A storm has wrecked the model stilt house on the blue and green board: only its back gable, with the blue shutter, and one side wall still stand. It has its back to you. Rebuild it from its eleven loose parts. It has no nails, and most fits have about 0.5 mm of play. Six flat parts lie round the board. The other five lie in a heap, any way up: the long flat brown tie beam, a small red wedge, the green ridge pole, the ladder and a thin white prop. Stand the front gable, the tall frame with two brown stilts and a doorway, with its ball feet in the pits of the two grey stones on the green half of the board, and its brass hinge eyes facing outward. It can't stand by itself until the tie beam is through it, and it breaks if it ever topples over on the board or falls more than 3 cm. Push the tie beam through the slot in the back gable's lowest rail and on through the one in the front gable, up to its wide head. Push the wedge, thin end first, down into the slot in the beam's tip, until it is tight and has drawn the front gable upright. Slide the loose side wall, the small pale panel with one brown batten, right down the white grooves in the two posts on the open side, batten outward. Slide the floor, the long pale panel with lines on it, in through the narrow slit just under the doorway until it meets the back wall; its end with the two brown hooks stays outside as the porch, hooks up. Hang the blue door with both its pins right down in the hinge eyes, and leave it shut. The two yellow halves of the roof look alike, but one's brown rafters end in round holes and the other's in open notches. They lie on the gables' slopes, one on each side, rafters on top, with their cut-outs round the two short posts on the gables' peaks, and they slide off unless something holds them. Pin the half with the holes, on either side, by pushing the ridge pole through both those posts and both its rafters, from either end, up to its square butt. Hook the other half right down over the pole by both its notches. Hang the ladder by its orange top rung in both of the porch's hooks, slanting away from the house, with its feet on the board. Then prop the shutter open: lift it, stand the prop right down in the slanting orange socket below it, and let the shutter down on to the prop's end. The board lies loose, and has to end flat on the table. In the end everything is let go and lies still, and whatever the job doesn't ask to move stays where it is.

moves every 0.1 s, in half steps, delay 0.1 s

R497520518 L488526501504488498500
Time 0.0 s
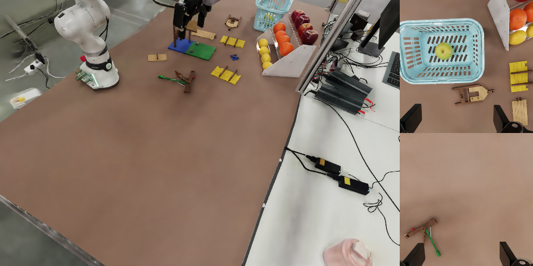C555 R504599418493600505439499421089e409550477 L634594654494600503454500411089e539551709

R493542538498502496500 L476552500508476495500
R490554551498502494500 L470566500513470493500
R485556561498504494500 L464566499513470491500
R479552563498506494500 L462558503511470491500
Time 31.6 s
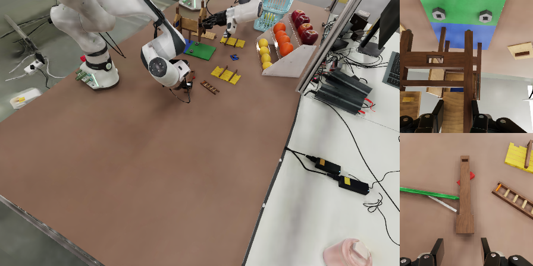C555 R496702466524580555597483483048e409558453 L515671570417544535463505407037e556603657

L474544478495500514490
L481536481495498512490
L485532483495498510490
L487528485495496508490
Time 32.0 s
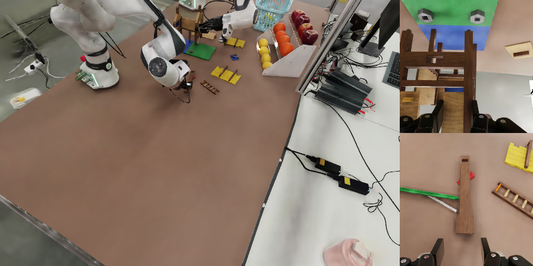C555 R496702466524580555597483483048e409558453 L511676569416542536462503408037e555608654

L489522485495496508490
L489522489495498508490
L486524493497498508490
L488522495497498508490
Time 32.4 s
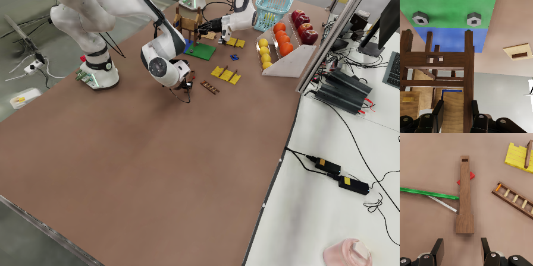C555 R496702466524580555597483483048e409558453 L510678569416541535462503407037e555609654

L486524495497498508490
L486524497498498506490
L488524497498498506490
L488522497498498506490
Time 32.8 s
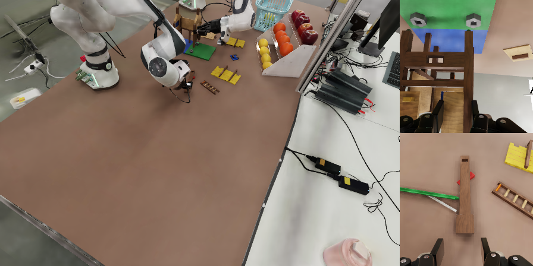C555 R496702466524580555597483483048e409558453 L509680569416541536462503407037e554609654

L490518495498498506490
L494516496498498506490
L494514496498498506490
L496514494496498506490
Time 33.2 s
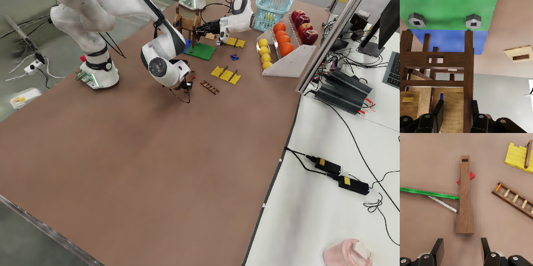C555 R496702466524580555597483483048e409558453 L508680569416541536462503407037e554609654

L496514494496498506490
L496512496498498506490
L496506498500498506490
L498502498
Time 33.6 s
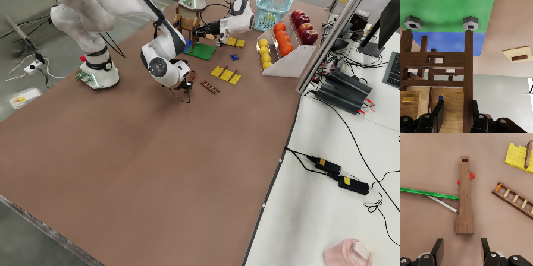C555 R496702466524580555597483483048e409558453 L508682569415540535462501407037e555610654

hold
L502498498
L504496498
L504496498
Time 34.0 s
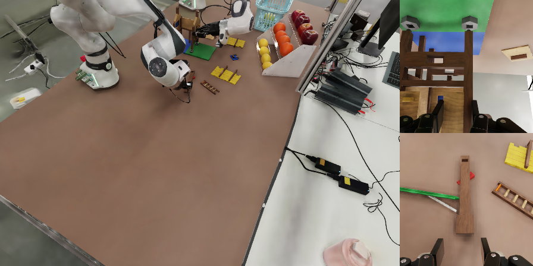C555 R496702466524580555597483483048e409558453 L507682569414539534463500407037e555611654

L504498498
L502498498
hold
hold
hold
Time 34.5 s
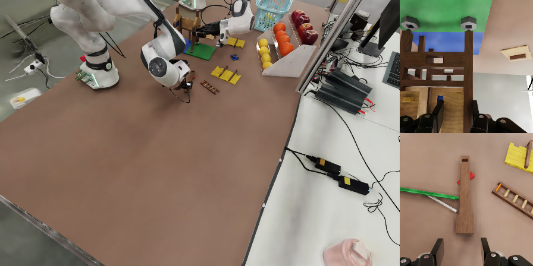C555 R496702466524580555597483483048e409558453 L508682568414539534463500407037e555611654

hold
L498502502
L498504502
L496506502
L494510504
L494512504
L494514504
L494514504
L494514502498502498490
L494514502
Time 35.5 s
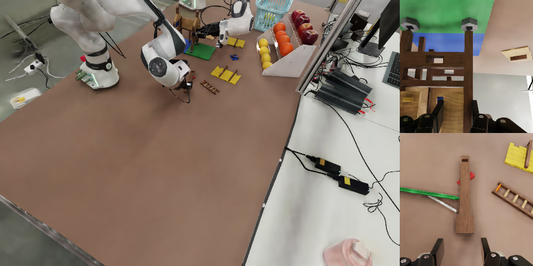C555 R496702466524580555597483483048e409558453 L507683568414539534463501407037e555611653

L494516502
L494516502496500496490
L494516502496500494490
L496514504496500494490
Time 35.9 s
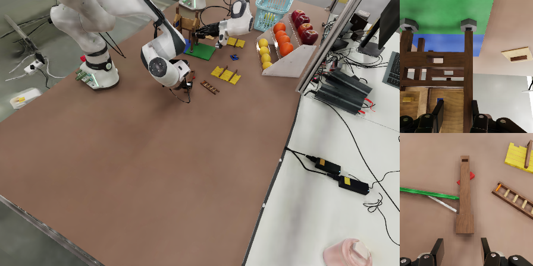C555 R496702466524580555597483483048e409558453 L507684568414539534463500407037e554611653

L496512506498502494490
L498510506498502494490
L498510504498502494490
L498510504498502494490
L498510504498502494490
L500508504
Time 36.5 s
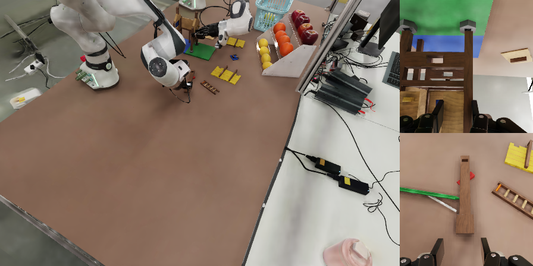C555 R496702466524580555597483483048e409558453 L506684568415540534463500407037e554611653

L500508504
L502506502
hold
hold
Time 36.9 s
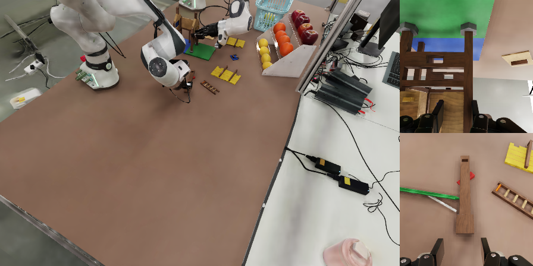C555 R496702466524580555597483483048e409558453 L506685569416542534462501407038e554610653

hold
R507508517
R514516533
R520524552500502502500
R524532554
R523532548498504504500
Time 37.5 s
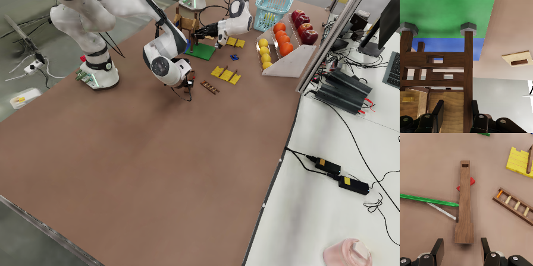C555 R498703472523579557597483484048e411559452 L506685569416542534462501407038e554610653

R515538535498506504500
R510540521498506504500e519532459
R509540511498506504500e515532457
R508536507498506504500
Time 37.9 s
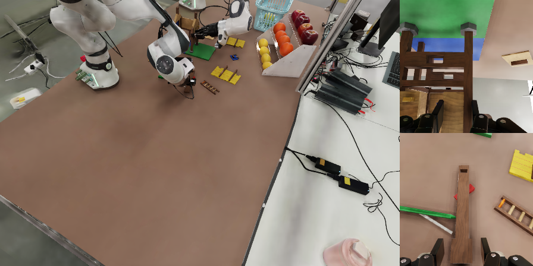C555 R500707477522579557597484484048e414562449 L506685569416542534462501407038e554610653

R506534502498506504500
R506532498498504502500
R506526496
R508522495
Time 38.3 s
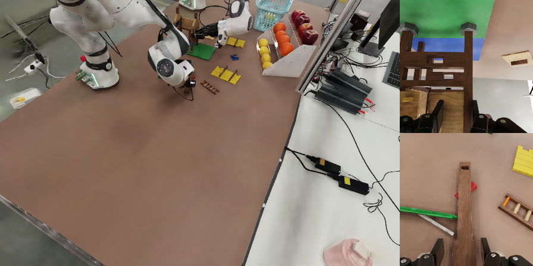C555 R500711478522579557597485483048e416565445 L506685569416542534462501407038e554610653

R508518495
R508516495
R508516495
R506514494494502502500
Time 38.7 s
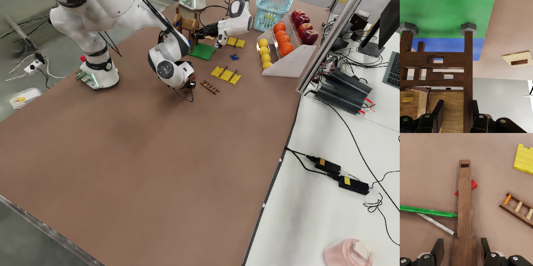C555 R500712478522579558597485483048e416566444 L506685569416542534462501407038e554610653

R506514494
R507514492
R507512492
R507510492
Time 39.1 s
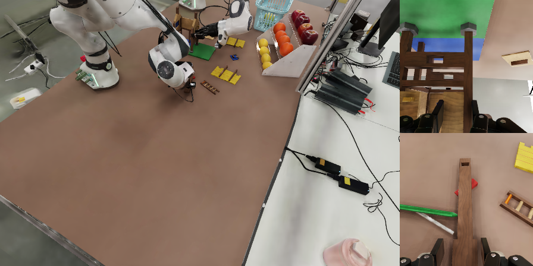C555 R500713478522579557597485483048e417566444 L506685569416542534462500407038e554610653

R506510494
R506510494
R506508496
R504504498
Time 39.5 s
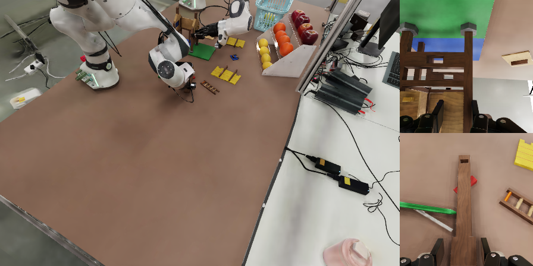C555 R500714478522580556597485483048e417567443 L506685569416542534462500407038e554610653

hold
hold
R500500500500502500472
R500500500500500500472
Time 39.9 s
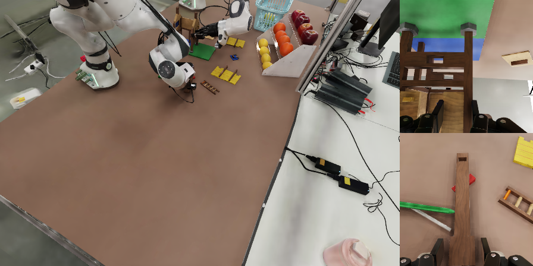C555 R501714478522580555597485482046e417567443 L506685569416542534462500407038e554610653

R498498500500500500476
R498498502500500500485
R498498502500500500489
R498498502500500500489
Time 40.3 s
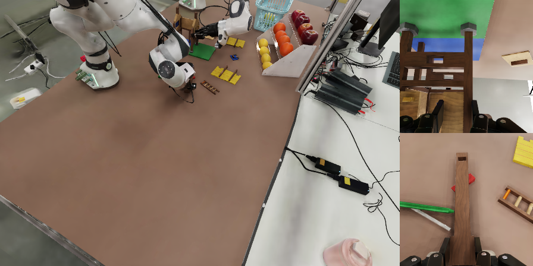C555 R501714478523580555597485482032e416566444 L506685569416542534462500407038e554610653

R492468503502500502489
R485436507502502506490
R475416514503502510490
R463408515501502514490
R449412518499502518490
R440418520499502520490
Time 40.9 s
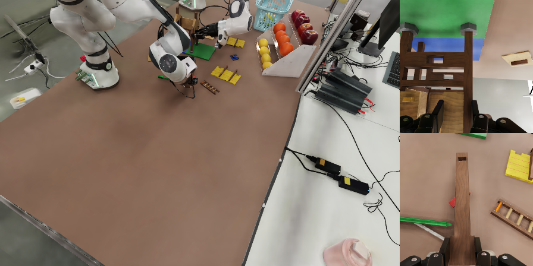C555 R502703480521579557597489480032e413560452 L506685569416542534462500407038e554610653

R434426523496504524490
R432430525496506526490
R430436527494506528490
R430440527492506527490
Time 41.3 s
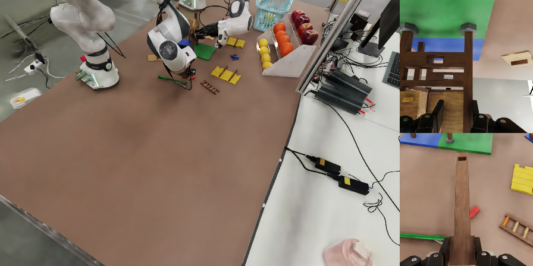C555 R497693485515580559598497479032e409553467 L506685569416542534462500407038e554610653

R430444527490506527490
R432448529488508529490
R435450531486508527490
R439450536486508527490
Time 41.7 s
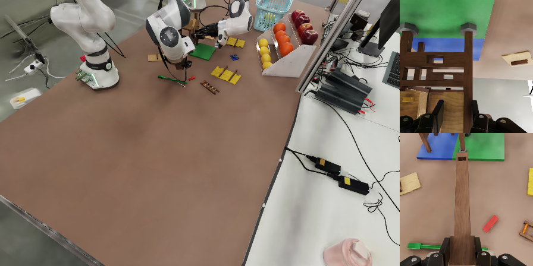C555 R488684491504582557597512477032e406549495 L506685569416542534462500407038e554610653

R439452538486508525490
R441452540486510525490
R441454542488512523490
R443456544488512523490
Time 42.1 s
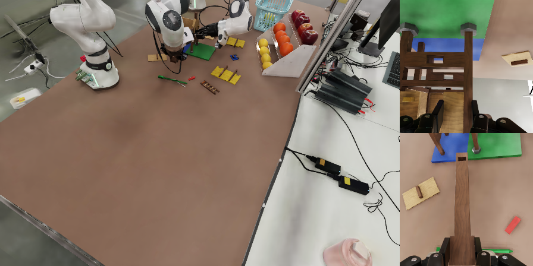C555 R482678497495585553594522474032e402551513 L506685569416542534462500407038e554610653

R438456550486514525490
R432456553484514527490
R428456557480514527490
R424458556476516526490
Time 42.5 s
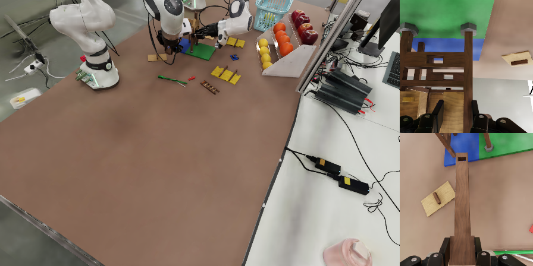C555 R474672505486586549588533467032e393556526 L506685569416542534462500407038e554610653

R420460554474516526490e397562591
R422464548472514524490e402562575
R420468548470516524490
R420470550470518522490
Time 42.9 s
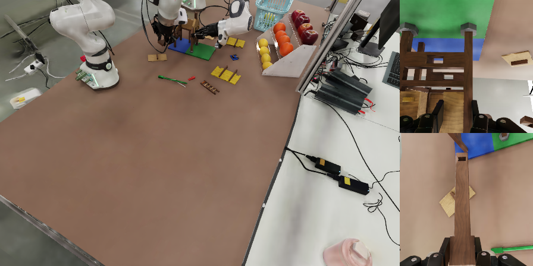C555 R463666516475589538580541456032e379564538 L506685569416542534462500407038e554610653

R426474545472518520490
R426476545469518516490
R424476547465520515490
R431480541469518512490
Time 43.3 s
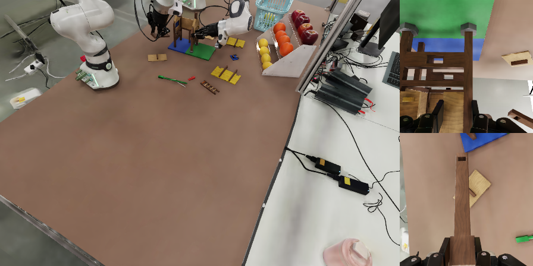C555 R453662524469591527571541443032e366572544 L506685569416542534462500407038e554610653

R431480543465518509490e402578523
R428482547461520507490e402582517
R439486540467518506490
R441486542466518501490
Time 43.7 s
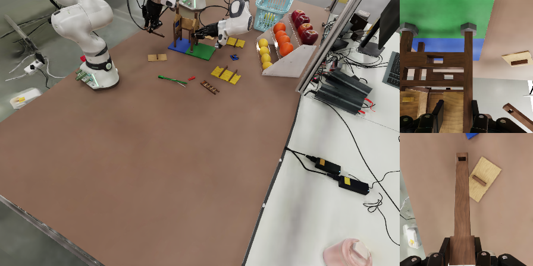C555 R445660531467593516565535432032e354580545 L506685569416542534462500407037e554610653

R447488538466518499490
R453490535468518500490
R466496526474514500490
R472498522478512498490
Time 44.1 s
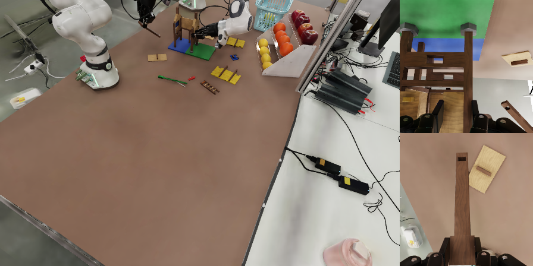C555 R437658538468594505559524423032e343588545 L506685569416542534462500407037e554610653

R476500520482512499490
R478500520484512499490
R480500521486510499490
R480500521488508499490e484530503
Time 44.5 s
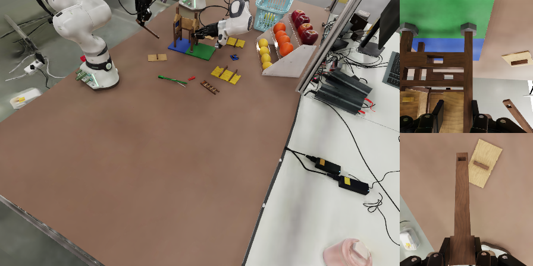C555 R434657540470595497555515418032e338594544 L506685569416542534462500407037e554610653

R482502521488508499490e486528503
R482502521490508501490
R482502521490506501490
R485502517492506501490
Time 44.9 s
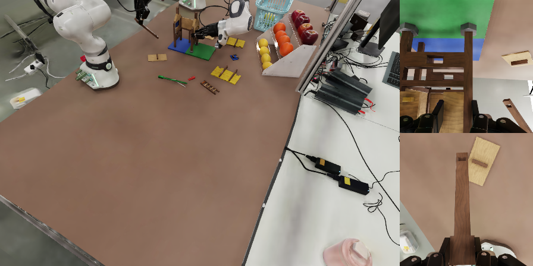C555 R432657543471595493552510415032e335597543 L506685569416542534462500407037e554610653

R489502513494504502490
R491504509
R493504508
R494504506
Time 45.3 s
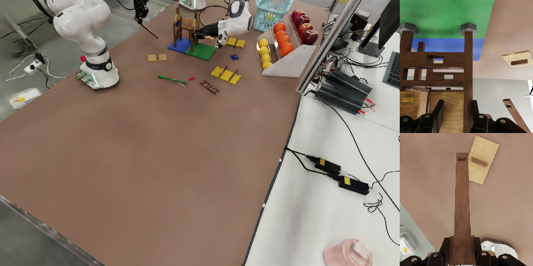C555 R431657543472596491552507415032e334598543 L506685569416542534462500407037e554610653

R494504506
R494504506
R498504506
R502502506
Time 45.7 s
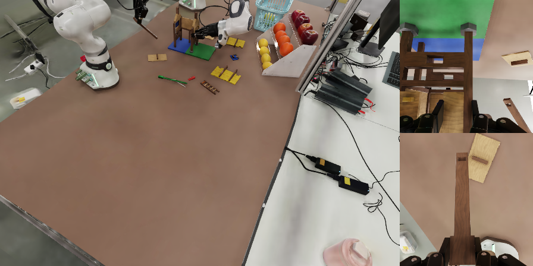C555 R430657544471595491551507415032e334599543 L506685569416542534462500407037e554610653

R504500504
R506500502
R506500500
R504500500
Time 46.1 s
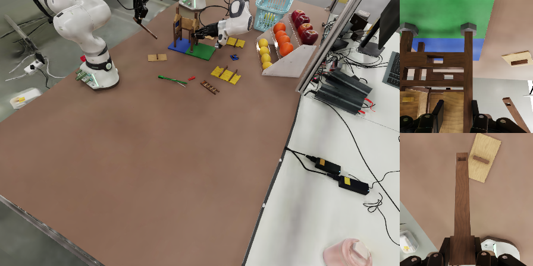C555 R430657544470595491551507414032e335600544 L506685569416542534462500407037e554610653

hold
hold
hold
R480500523488506493490
R463500543477516486490
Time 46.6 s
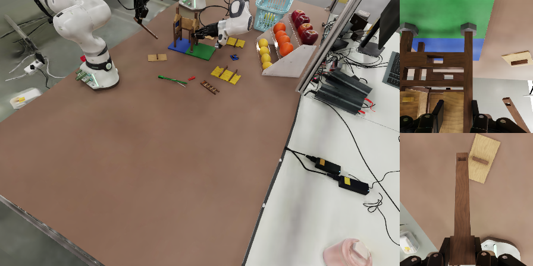C555 R431657545470595491550507414032e334601544 L506685569416542534462500407037e554610653

R451502565468522476490
R444506574462526467490e426564446
R446510576463526461490e423558436
R448510576467528457490
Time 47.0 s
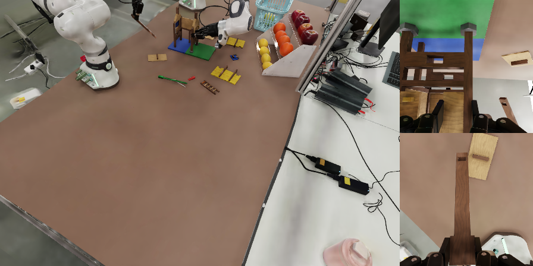C555 R425658554476595480540491409032e329608542 L506685569416542534462500407037e554610653

R458512577473530454490
R470514578480530450490e452530444
R480518581484530447490e460522447
R484520585490528445490
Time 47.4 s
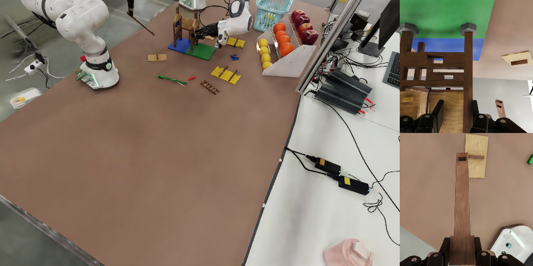C555 R417660566492594468523470407032e321616535 L506685569416542534462500407037e554610653

R483522591498528446490
R485524593502526446490e473514458
R497516566503518458490e479488462
R499518566507516458490
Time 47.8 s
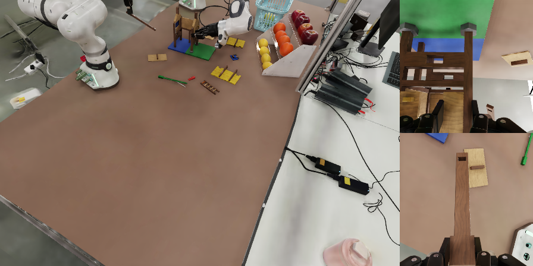C555 R413666580512592463500463407032e317621530 L506685569416542534462500407037e554610653

R497520570511518459490
R498512560512514467490e486472469
R499522568515514463490e486476469
R500530574519516461490
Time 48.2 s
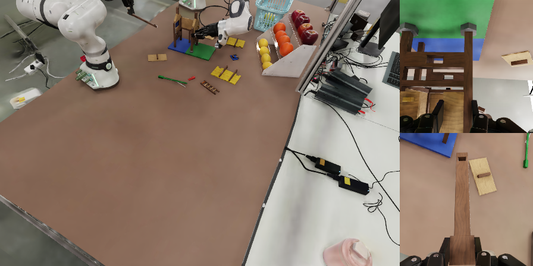C555 R413669587523590464487466407032e316623528 L506685569416542534462500407037e554610653

R495524564516514469490
R499530566520512469490e492472477
R507536571524512468490e491476481
R509538567524510470490
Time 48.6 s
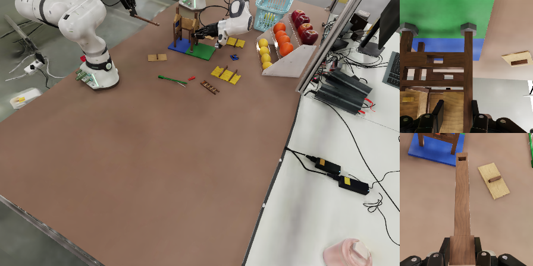C555 R415676596536587466475474407032e315624527 L506685569416542534462500407037e554610653

R511546561524510476490
R520552558526508478490e500474496
R532556557526508478490e502472502
R527540544521506484490
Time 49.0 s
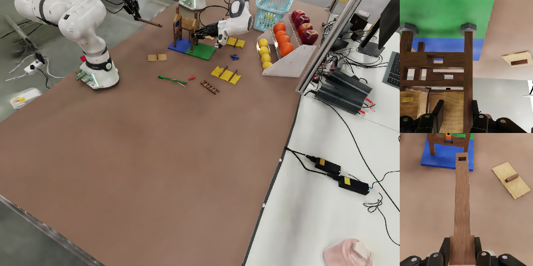C555 R419686603546584471467486407032e315626527 L506685569416542534462500407037e554610653

R534538531519504489490
R542536525519502493490e513452517
R550540524518502495490e516448523
R533528516516502499490
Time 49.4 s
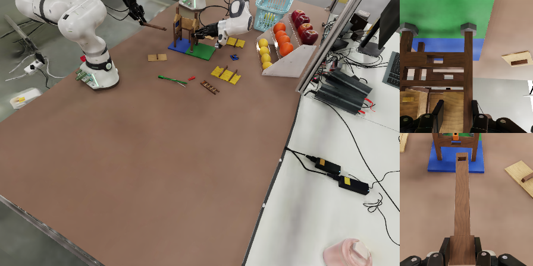C555 R426694606552581474464494407032e316627529 L506685569416542534462500407037e554610653

R527520510514502501490
R521510508512500501490
R522508506512498501490e509440509
R514504507512496501490e508438505
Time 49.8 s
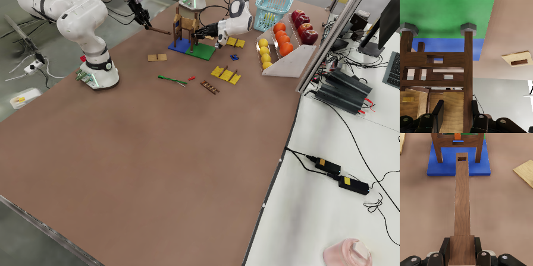C555 R433700605553581475462496408032e319626533 L506685569416542534462500407037e554610653

R510496505510496503490
R506488504510498503490
R502482506508496503490
R504482504506496500490
